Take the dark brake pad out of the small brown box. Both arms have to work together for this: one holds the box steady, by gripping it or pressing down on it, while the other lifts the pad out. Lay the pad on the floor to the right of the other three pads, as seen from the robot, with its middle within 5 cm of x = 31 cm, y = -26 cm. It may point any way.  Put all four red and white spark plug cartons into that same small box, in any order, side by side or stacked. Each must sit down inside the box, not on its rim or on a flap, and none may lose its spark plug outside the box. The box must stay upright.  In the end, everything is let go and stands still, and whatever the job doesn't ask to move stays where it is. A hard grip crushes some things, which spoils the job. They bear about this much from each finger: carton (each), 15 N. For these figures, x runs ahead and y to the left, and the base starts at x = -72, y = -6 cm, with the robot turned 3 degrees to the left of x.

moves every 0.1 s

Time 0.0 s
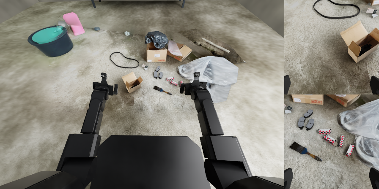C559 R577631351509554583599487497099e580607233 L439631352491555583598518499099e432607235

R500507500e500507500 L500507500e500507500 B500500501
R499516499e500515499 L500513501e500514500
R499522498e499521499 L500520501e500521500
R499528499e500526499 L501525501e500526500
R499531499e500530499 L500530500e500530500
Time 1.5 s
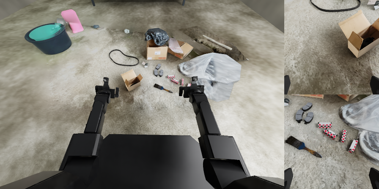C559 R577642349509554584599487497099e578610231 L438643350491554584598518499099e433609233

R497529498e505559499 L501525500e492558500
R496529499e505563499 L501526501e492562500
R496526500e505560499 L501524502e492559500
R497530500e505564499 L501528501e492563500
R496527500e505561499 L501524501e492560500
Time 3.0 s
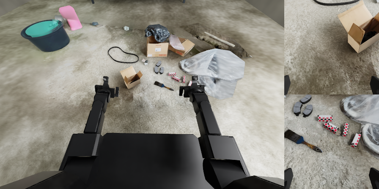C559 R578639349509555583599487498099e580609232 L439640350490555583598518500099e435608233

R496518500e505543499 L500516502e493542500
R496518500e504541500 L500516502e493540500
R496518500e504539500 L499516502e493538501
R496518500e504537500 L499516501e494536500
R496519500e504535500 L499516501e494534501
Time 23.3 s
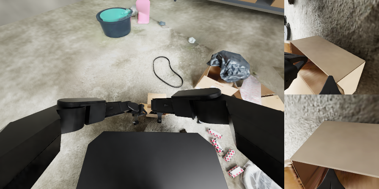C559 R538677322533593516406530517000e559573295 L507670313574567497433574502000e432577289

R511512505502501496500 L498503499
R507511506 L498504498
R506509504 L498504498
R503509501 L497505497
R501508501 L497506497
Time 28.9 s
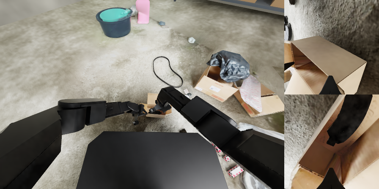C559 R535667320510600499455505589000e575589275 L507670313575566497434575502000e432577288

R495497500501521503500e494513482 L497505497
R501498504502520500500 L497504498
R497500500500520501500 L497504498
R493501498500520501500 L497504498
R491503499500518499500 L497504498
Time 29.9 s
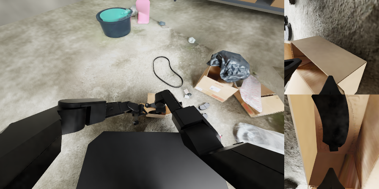C559 R533671319519598494507505600000e562597264 L507670313575566497434575502000e432577288

R495498502 L497504498
R500498504 L497504498
R500497505 L497504498
R500497504 L497504498
R500497504 L497504498
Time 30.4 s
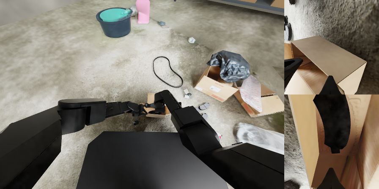C559 R533671318519598493508506599000e561597264 L507670313575566497434575502000e432577288

R499498504 L497505497
R499498504 L497505498
R500498503 L497504498
R500498503 L497504498
R500499503 L497504498
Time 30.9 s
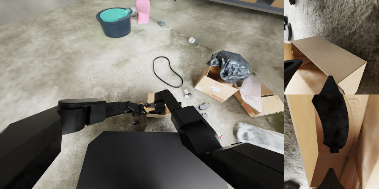C559 R533671319519598493509506599000e561597264 L507670313575566497434575502000e432577288

R499499502 L497504497
L497504498
L497504498
L497504498
R501497501501494503500 L497504498
R503494502501489505500 L497504498
R509490505503485506500 L497504498
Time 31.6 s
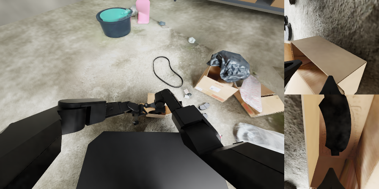C559 R530670318512599494498507600000e563596265 L507670313575566497434575502000e432577288

R512488508504484506500 L497504498
R519491510504483502500 L497504498
R516494509503482500500e532483522 L497504498
R511496506501480499500e525480526 L497504498
R512499503500479498500 L497504498
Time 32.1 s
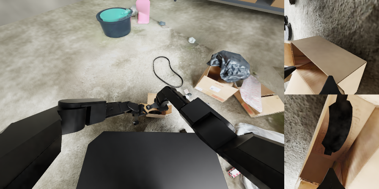C559 R531667320504600498467504594000e574590274 L507670313575566497434575502000e432577288

R513500503501480496500 L497504498
R512501501500480496500 L497504498
R511501501500480497500 L497505498
R512501503500480496500 L497504498
R512501502500480496500e506475526 L497504497
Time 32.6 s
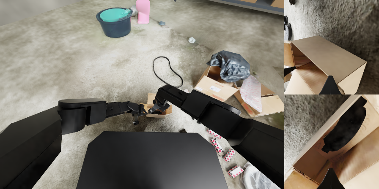C559 R531667321506600498437505578000e576580286 L507670313575566497434575502000e432577288

R511502501500481497500e503475524 L497505497
R513502500499481497500 L497504497
R514503499499480497500 L497504498
R511502498499480497500 L497504498
R511501498499480497500 L496504498
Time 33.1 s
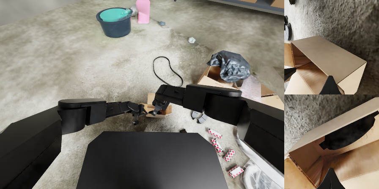C559 R531667322507600498415507553000e574570296 L507670313575566497434575502000e432577288

R509500499499480498500 L497504497
R508500499499481498500 L497504498
R507499499499481498500 L497504497
R505498498499480498500 L497504498
R503498498500483499500 L497504498
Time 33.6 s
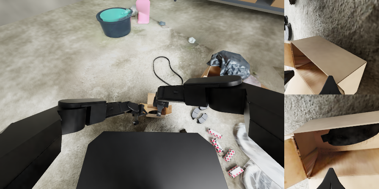C559 R532666324509600501403508523000e571562301 L507670313575566497434575502000e432577288

R503499497499486499500 L497504497
R504501494499492499500 L497504498
R505502495500497499500 L496504498
R503502493 L497504498
R504502494 L496504498
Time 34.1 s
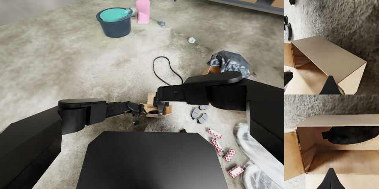C559 R532665324509600501401508514000e570560303 L507670313575566497434575502000e432577288

R504502494 L497504497
R504503495 L497504498
R503503495 L497504497
R503502497 L497504498
R503502497 L497504497
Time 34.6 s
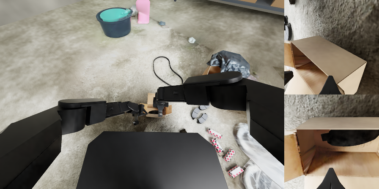C559 R531665323508600501401508513000e570560303 L507670313575566497434575502000e432577288

R503502498 L496504498
R504501499 L497504498
R504501500 L497504498
R503501500 L497504497
L497504498
L497504497
L496504498
R502508500502500495500 L496504497
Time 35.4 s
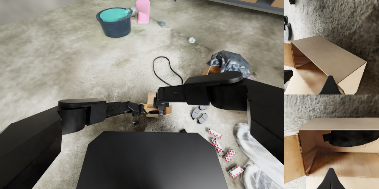C559 R533665324510600502401509513000e569561302 L507670313575566497434575502000e432577288

R504515499505500490500 L496504498
R503524497506501486500 L497504498
R494527493506500486500 L497504498
R496528496506500489500 L496504498
R503525500504501492500 L496504498
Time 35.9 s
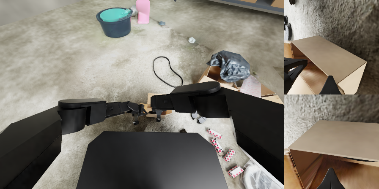C559 R535676322530595511405528515000e557569298 L507670313575566497434575502000e432577288

R510517504503502493500 L497504498
R508512506502501496500 L497504498
R501510505 L497504498
R500509502 L497504498
R498509500 L497504498
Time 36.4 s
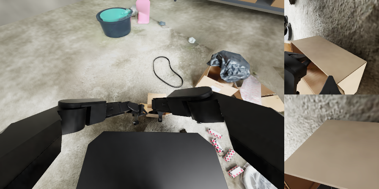C559 R540681324534593513407532516000e552573295 L507670313575566497434575502000e432577288

R495509500 L497504498
R493506500e491508492 L496504498
R493506500e491509492 L497504498
R492509499 L497504498
R494505501 L497504497
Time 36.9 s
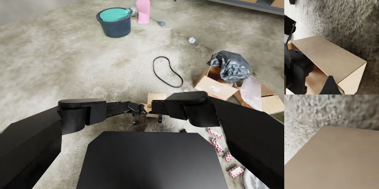C559 R540685324535593512407533515000e550575293 L507670313575566497434575502000e432577288

R494503500 L497504497
R494503498499501500500 L497504497
R495503498 L497504497
R495502500 L496504497
R495501500 L497504497
